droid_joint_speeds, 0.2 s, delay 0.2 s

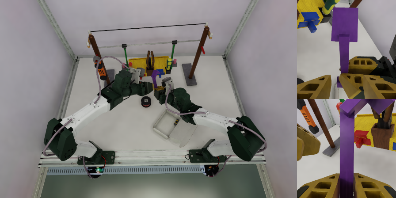R joints 40 76 36 26 -2 15, 315 -32 201, 71 66 -23, 61 -75 -26, 13. L joints -37 79 62 -10 19 -29, 310 7 244, 47 -76 -45, -51 -65 56, 36. Camera -172 10 950, 50 0 -87, -1 -100 -1

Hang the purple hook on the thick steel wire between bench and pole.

[0.00, 0.00, 0.00, 0.00, 0.00, 0.00, 1.00, -0.02, -0.01, -0.02, 0.04, -0.01, -0.01, 0.62]
